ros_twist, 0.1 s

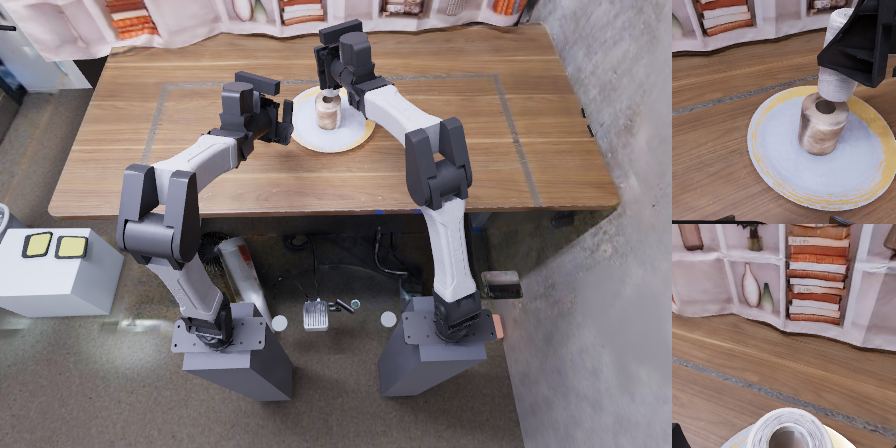R 610 -6 172, 88 38 -28, 39 -92 -1, 48. L 471 124 131, 82 -36 -45, -39 -92 1, 72. Camera -200 0 852, 48 -1 -88, -3 -100 0

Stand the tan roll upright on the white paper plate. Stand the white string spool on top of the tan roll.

right_twist: {linear: {x: 0.000, y: 0.000, z: 0.000}, angular: {x: 0.00, y: 0.00, z: 0.00}}
right_gripper: {position: 0.005}
left_twist: {linear: {x: 0.000, y: 0.000, z: 0.000}, angular: {x: 0.00, y: 0.00, z: 0.00}}
left_gripper: {position: 0.074}
